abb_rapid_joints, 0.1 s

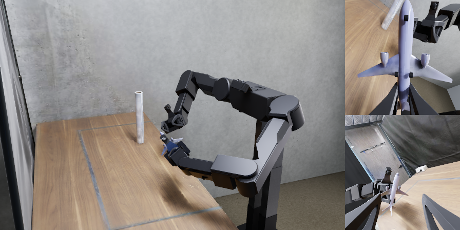R joints -18 85 59 -122 -87 17 -40, 439 -255 206, 76 61 21, 62 -60 -51, 60. L joints 63 -22 -82 83 107 -34 -40, 486 -95 151, -34 -90 -27, -79 12 60, 15. Torso joints 60. Base. Camera 1169 1185 852, -44 -83 -34, -89 47 0
T_ROB_R: MoveAbsJ [-18.0,84.7,59.4,-122.3,-86.6,16.5,-40.4], vmax, fine, tool0;
T_ROB_R: g_MoveTo 60.4;
T_ROB_L: MoveAbsJ [63.2,-22.4,-82.0,83.3,106.7,-33.5,-39.9], vmax, fine, tool0;
T_ROB_L: g_MoveTo 15.1;
Set_torso [60.0];
Set_base [0.0,0.0,0.0];

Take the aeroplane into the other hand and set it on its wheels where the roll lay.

T_ROB_R: MoveAbsJ [-19.6,80.5,58.8,-122.4,-87.5,15.6,-36.8], vmax, fine, tool0;
T_ROB_R: g_MoveTo 64.7;
T_ROB_L: MoveAbsJ [61.1,-22.3,-80.5,82.1,107.7,-38.0,-37.5], vmax, fine, tool0;
T_ROB_L: g_MoveTo 0.0;
